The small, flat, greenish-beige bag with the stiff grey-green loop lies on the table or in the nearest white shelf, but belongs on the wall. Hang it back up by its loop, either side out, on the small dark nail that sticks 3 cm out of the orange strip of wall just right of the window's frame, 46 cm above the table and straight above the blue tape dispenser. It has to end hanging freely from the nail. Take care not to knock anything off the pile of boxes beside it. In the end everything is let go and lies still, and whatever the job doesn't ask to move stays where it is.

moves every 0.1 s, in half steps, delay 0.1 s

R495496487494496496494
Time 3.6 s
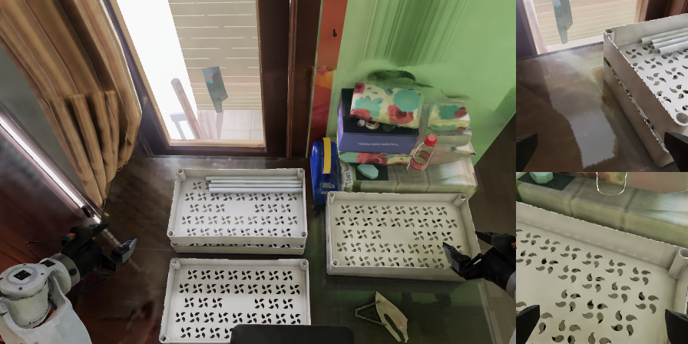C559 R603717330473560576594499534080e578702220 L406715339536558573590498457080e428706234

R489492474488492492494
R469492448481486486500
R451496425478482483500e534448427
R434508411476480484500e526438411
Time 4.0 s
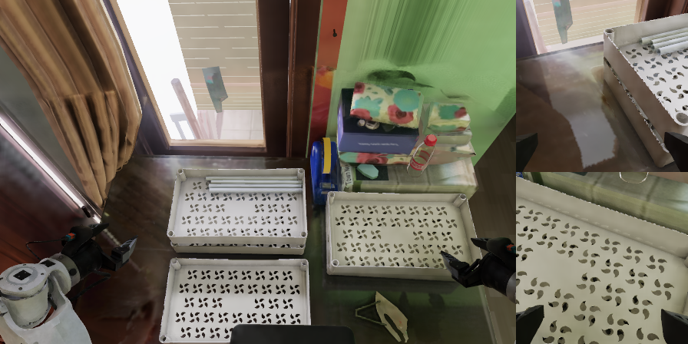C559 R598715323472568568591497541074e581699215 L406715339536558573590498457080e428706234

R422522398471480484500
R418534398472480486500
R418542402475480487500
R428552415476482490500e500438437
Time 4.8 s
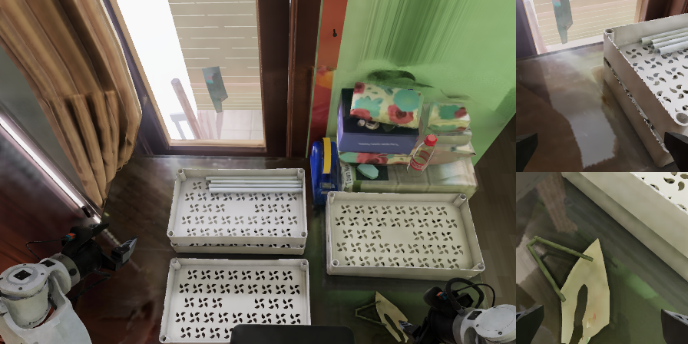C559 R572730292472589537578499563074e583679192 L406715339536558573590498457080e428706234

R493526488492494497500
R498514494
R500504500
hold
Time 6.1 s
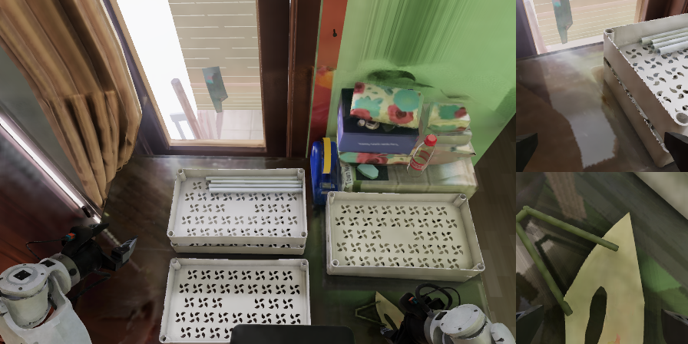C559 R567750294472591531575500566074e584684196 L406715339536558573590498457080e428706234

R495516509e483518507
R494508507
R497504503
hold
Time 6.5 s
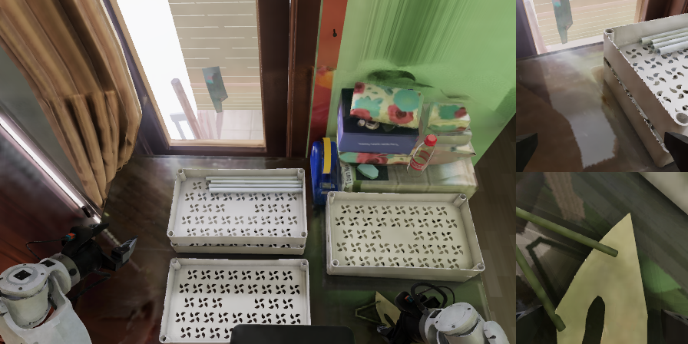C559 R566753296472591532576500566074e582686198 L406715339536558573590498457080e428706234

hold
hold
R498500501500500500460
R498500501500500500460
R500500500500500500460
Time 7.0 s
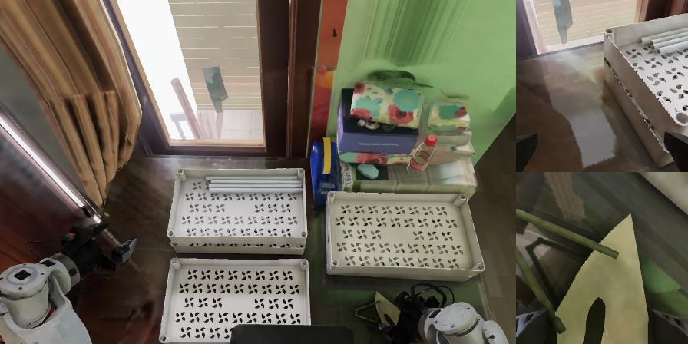C559 R566753296472591532575500566057e582687198 L406715339536558573590498457080e428706234

R500500500500500500460
R500500500500500500460
R500500500500500500460
hold
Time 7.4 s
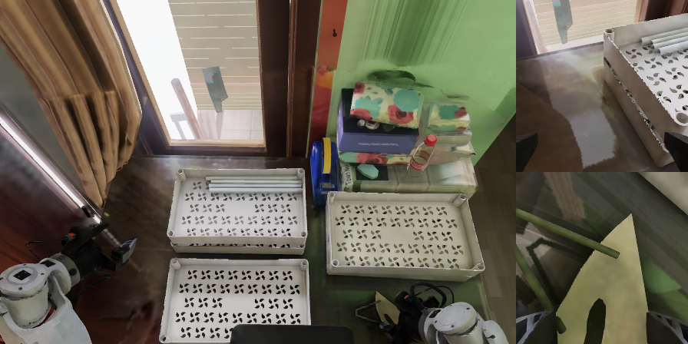C559 R566753296472591532575500566052e582686198 L406715339536558573590498457080e428706234

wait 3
R504478500503502501490
R509458501503502503490
R509428505508496510490
R511408511513488514490
R510392524517482519490
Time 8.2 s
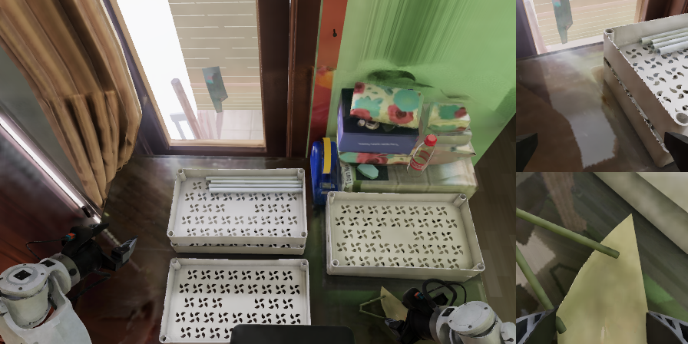C559 R567742297466587535574502567052e583685197 L406715339536558573590498457080e428706234

R506384534519478525490
R502382551518486527490
R499384564516494528490e557498554
R488386575515500531490e561494561
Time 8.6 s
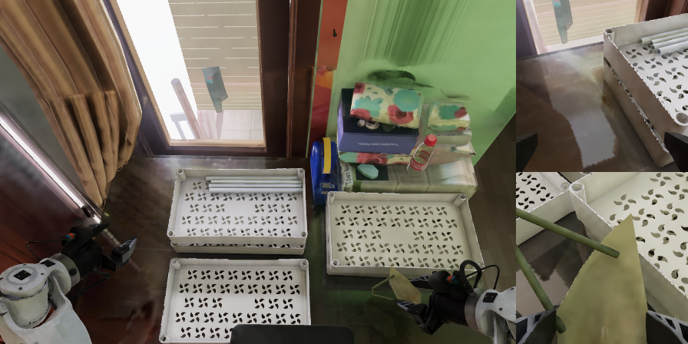C559 R567719304446574540566508575052e588686203 L406715339536558573590498457080e428706234

R484396576511502530490
R478400587511508530490
R472402594511514530490
R468404598509520531490e510528580
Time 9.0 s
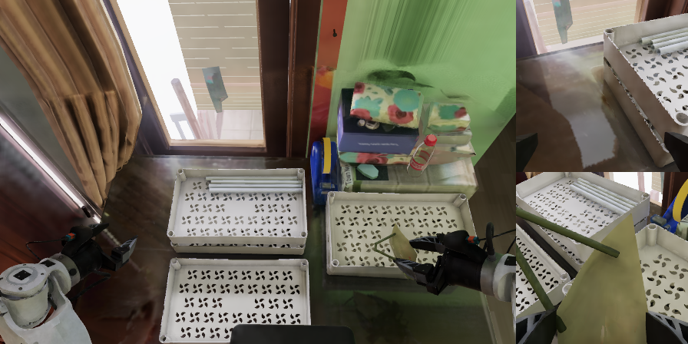C559 R563699320433557547567519572052e596688217 L406715339536558573590498457080e428706234

R464406600509524531490e499528581
R461418599508528529490
R456418603509532531490
R452430603503538529490e507504564
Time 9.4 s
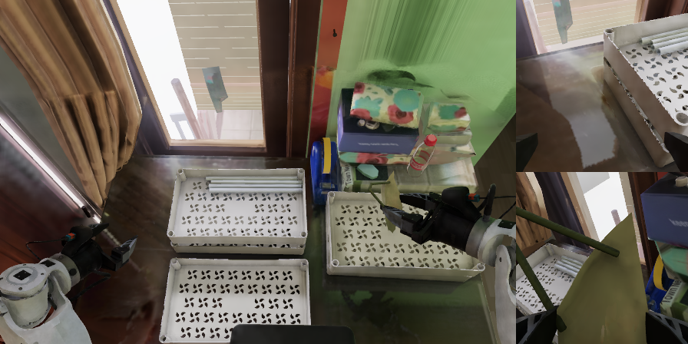C559 R556682340433538563574532560052e596693231 L406715339536558573590498457080e428706234

R450430608501544528490e476530586
R446430609503548529490e437552603
R441428614506552530490e412558615
R437426609508552529490e405550616
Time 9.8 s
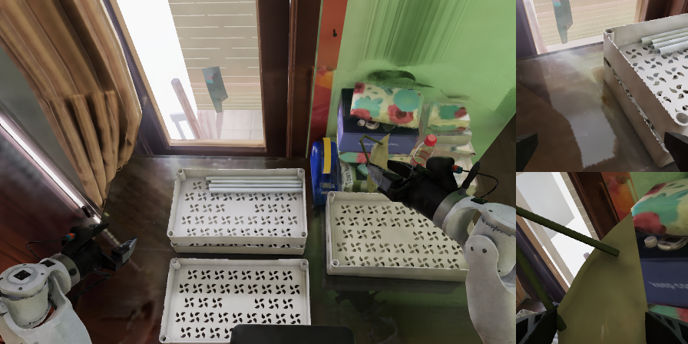C559 R550674358448529580582543538051e592697243 L406715339536558573590498457080e428706234

R438428600509552527490e409532614
R441434588510548524490e411520603
R449446576510542520490
R457458572510542518490
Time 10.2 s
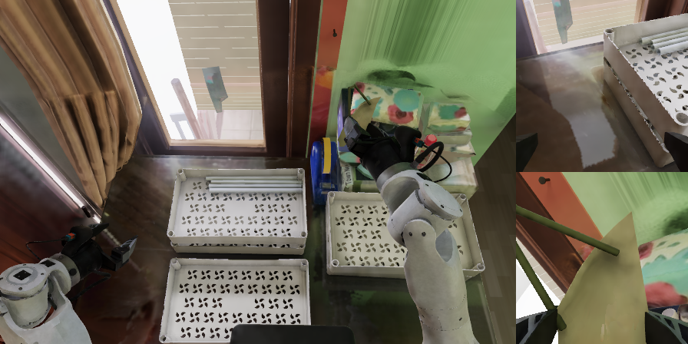C559 R541664378479519596583555507051e575703263 L406715339536558573590498457080e428706234

R456462571509542516490
R460468560508538514490
R463472552510532513490
R472480542508524510490
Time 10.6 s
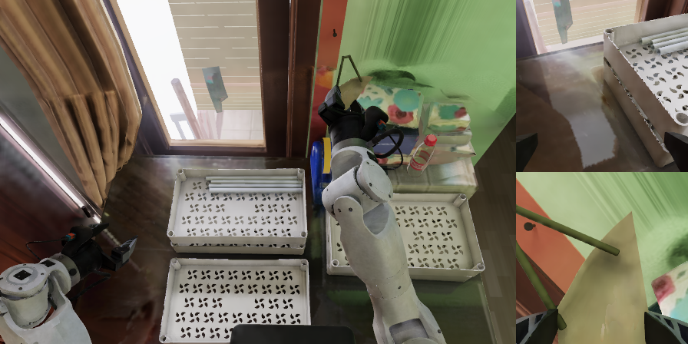C559 R535658391509513599576563485051e558702277 L406715339536558573590498457080e428706234

R475486532506518508490e443484528
R485488521505514507490e458490518
R486494513502508506490
R494496507
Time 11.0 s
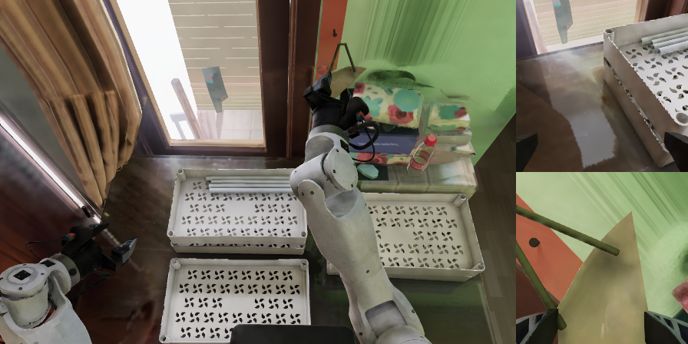C559 R532656397521509597571567478051e548699282 L406715339536558573590498457080e428706234

R497498503
hold
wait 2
R497494512
R495492524
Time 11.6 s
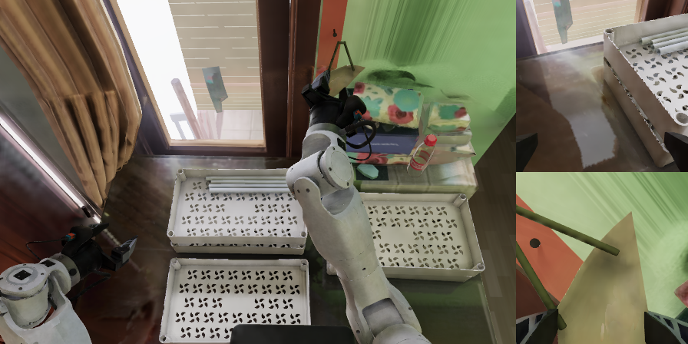C559 R531656398522510597570568477051e547698283 L406715339536558573590498457080e428706234

R493488540
R496488552
R497490549
R500492541
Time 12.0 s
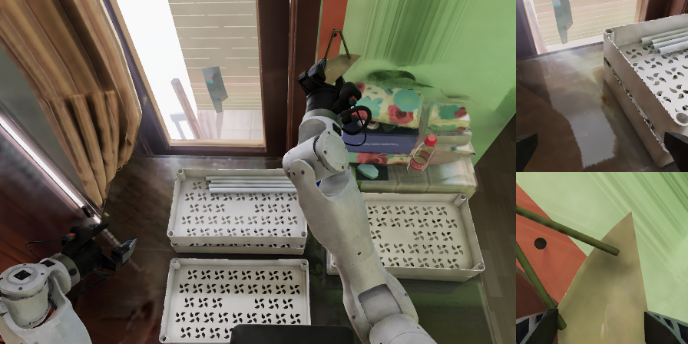C559 R530655406522509597570568477051e546695288 L406715339536558573590498457080e428706234

R501494532
R501496523
R502496514
R502498510e488496503
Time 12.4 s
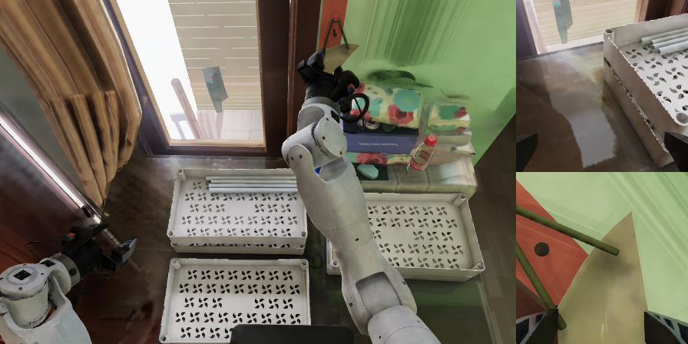C559 R530654412522509597570568477051e545691292 L406715339536558573590498457080e428706234

R502498504e489498500
hold
hold
hold
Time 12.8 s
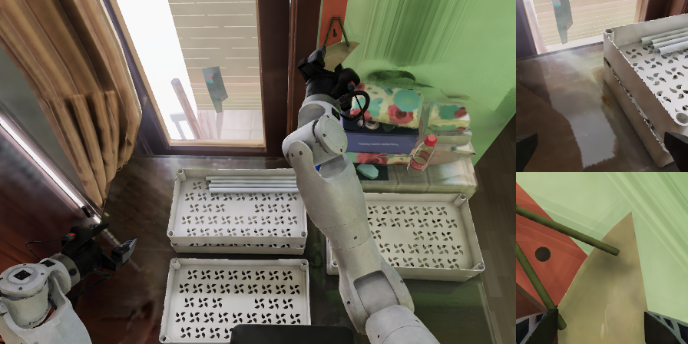C559 R530654413522509597570568478051e544691292 L406715339536558573590498457080e428706234

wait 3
R500508500
R500516500
R500522500
R502526499
R502524499
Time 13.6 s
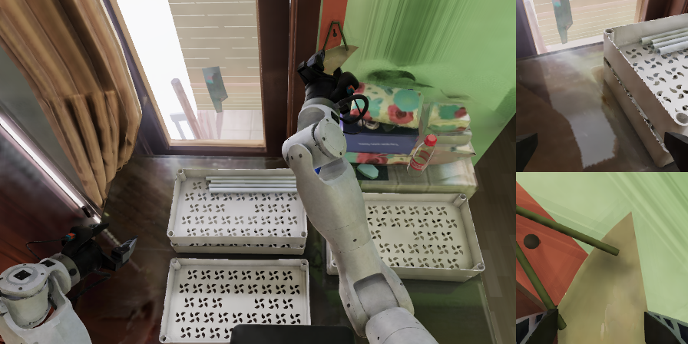C559 R530656413522509597569568478051e544692291 L406715339536558573590498457080e428706234

R503520501
R501512502
R500508500
hold
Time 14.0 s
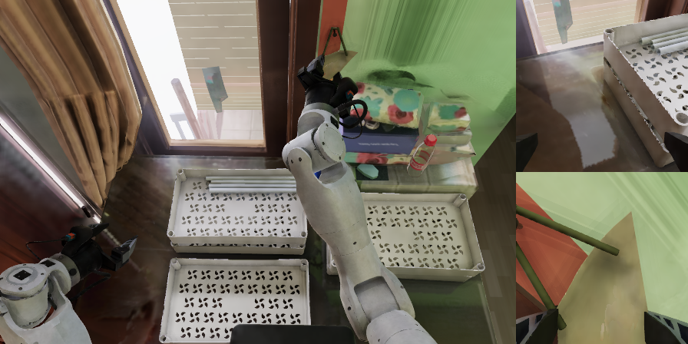C559 R530660413522510597569568478051e544693289 L406715339536558573590498457080e428706234

hold
hold
hold
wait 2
R503500501500502500514
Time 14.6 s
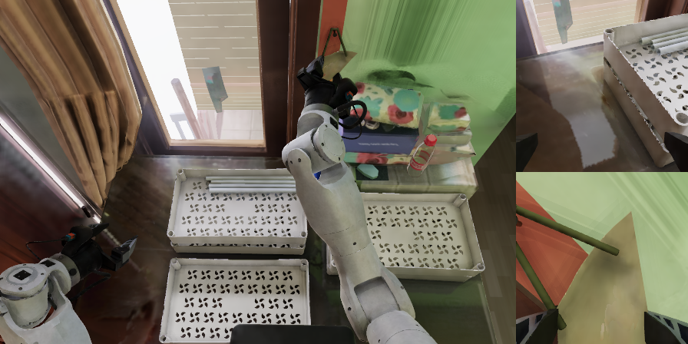C559 R530660413522509597570568478051e544693289 L406715339536558573590498457080e428706234

R501500502500502500514
R498500501500500500512
hold
hold
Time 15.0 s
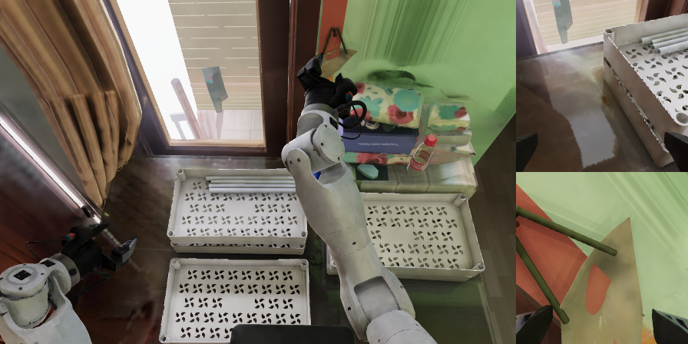C559 R530660413523509597570568477063e544693289 L406715339536558573590498457080e428706234

hold
hold
R499498487500500500510
R499496477500500500510
R499496451500500500505
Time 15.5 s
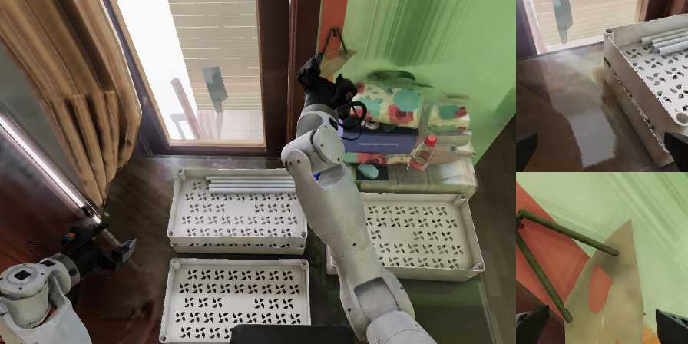C559 R530659412523509597570568477070e544694288 L406715339536558573590498457080e428706234

R501496430
R500496418
R500496413
R499496425e487528453
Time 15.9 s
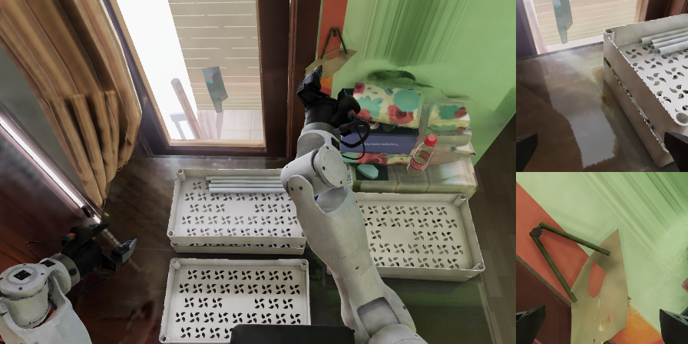C559 R529657397523509597570568478072e545699282 L406715339536558573590498457080e428706234

R500498437e485522459
R498504460
R499502477
R502502490
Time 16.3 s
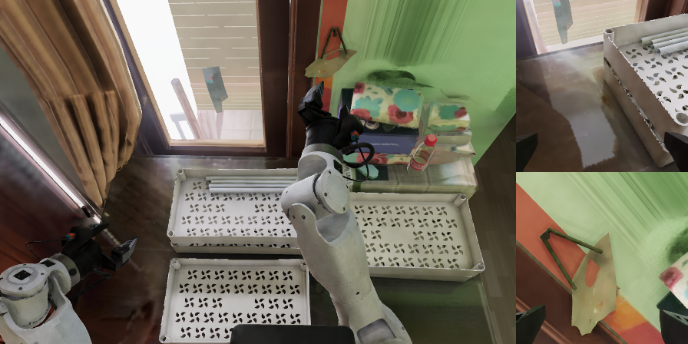C559 R529656386522509597570568478072e543703275 L406715339536558573590498457080e428706234

hold
hold
hold
hold
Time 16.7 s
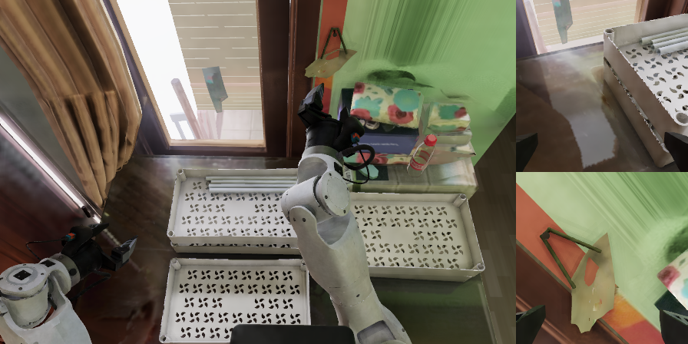C559 R529656386522509597570568478072e543704274 L406715339536558573590498457080e428706234

hold
hold
hold
hold
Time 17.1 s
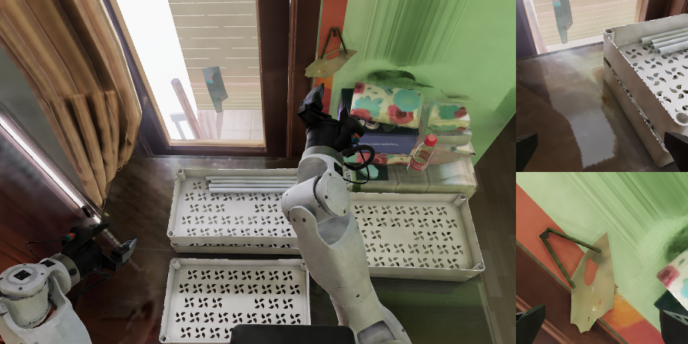C559 R529656386522509597570568478072e543704274 L406715339536558573590498457080e428706234

hold
hold
hold
hold
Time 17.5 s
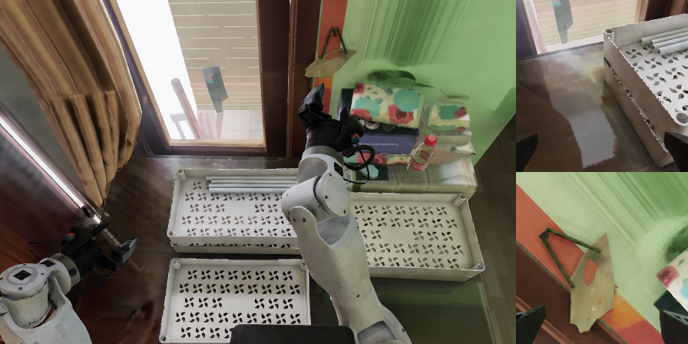C559 R529656386523509597570568477072e543704274 L406715339536558573590498457080e428706234

hold
hold
hold
hold
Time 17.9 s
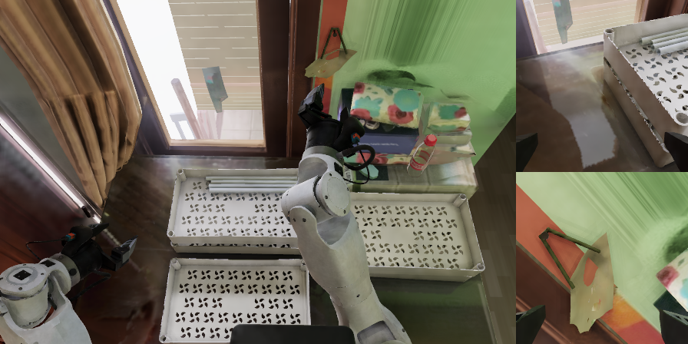C559 R529656386523509597570568477072e543704274 L406715339536558573590498457080e428706234

done
